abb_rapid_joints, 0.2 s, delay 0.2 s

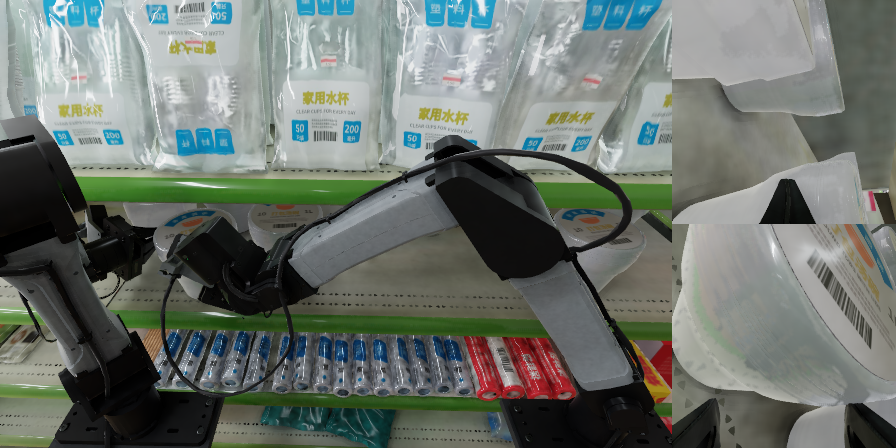R joints 80 129 91 0 42 -24, 213 233 96, 77 46 -45, 62 -36 70, 62. L joints 44 81 17 32 68 -44, 291 377 108, 88 -44 -20, 5 -33 94, 0. Camera -251 32 512, 82 2 -57, 2 -100 0
T_ROB_R: MoveAbsJ [79.6,128.8,90.8,0.2,42.2,-23.9], vmax, fine, tool0;
T_ROB_R: g_MoveTo 61.8;
T_ROB_L: MoveAbsJ [44.4,80.6,16.8,31.6,68.2,-43.9], vmax, fine, tool0;
T_ROB_L: g_MoveTo 0.0;

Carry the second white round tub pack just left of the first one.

T_ROB_R: MoveAbsJ [79.4,126.2,86.0,2.4,42.0,-24.2], vmax, fine, tool0;
T_ROB_R: g_MoveTo 62.4;
T_ROB_L: MoveAbsJ [46.2,82.4,18.8,29.2,69.6,-41.4], vmax, fine, tool0;
